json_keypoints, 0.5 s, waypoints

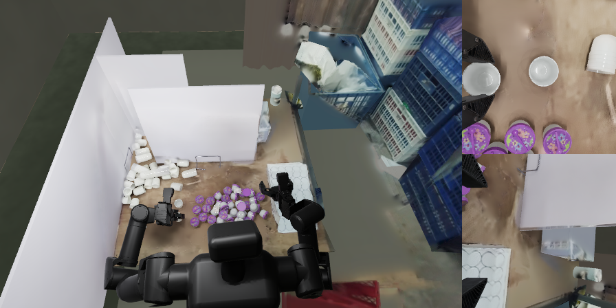R 478 -229 223, 81 11 -57, 13 -99 0, 108. L 366 270 54, 26 -12 -96, -8 -99 10, 42. Camera -109 13 1417, 53 -3 -85, -5 -100 0
{"right": {"points": [379.9, -242.7, 291.7, 469.0, -166.0, 223.4, 486.3, -292.9, 223.3]}, "left": {"points": [334.8, 283.8, 169.4, 363.1, 238.9, 57.3, 368.0, 300.8, 51.1]}}

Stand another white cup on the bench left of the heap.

{"left": {"points": [339.0, 288.5, 151.4, 364.8, 243.9, 38.8, 368.9, 304.9, 32.3]}}
